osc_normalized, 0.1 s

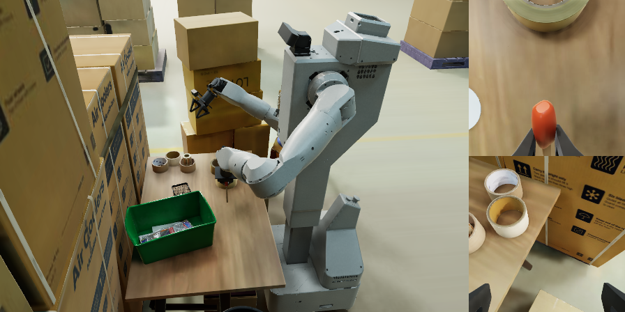R 526 -485 221, 70 31 -65, 41 -91 0, 79. L 394 41 121, -2 -33 -94, -100 8 -1, 15. Camera 502 1334 1161, -9 -82 -56, -99 11 0

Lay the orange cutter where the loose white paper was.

[0.000, 0.000, 0.000, 0.000, 0.000, 0.000, -0.78, -0.054, -0.003, -0.049, 0.012, -0.002, -0.071, 0.74]
